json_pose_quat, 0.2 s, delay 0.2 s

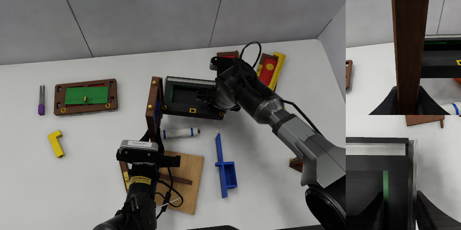R 438 -157 112, 23 -8 -97, -21 -98 3, 30. L 354 33 150, 91 -19 -36, -21 -98 0, 16. Camera 156 6 760, 37 -4 -93, -9 -100 1
{"right": {"position": [0.438, -0.157, 0.112], "rotation": [0.026, 0.987, -0.105, 0.119], "gripper": 0.030}, "left": {"position": [0.354, 0.033, 0.150], "rotation": [0.059, 0.820, -0.086, 0.563], "gripper": 0.016}}

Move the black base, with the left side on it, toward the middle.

{"right": {"position": [0.438, -0.156, 0.112], "rotation": [0.025, 0.987, -0.105, 0.118], "gripper": 0.000}, "left": {"position": [0.353, 0.028, 0.150], "rotation": [0.057, 0.819, -0.095, 0.562], "gripper": 0.000}}
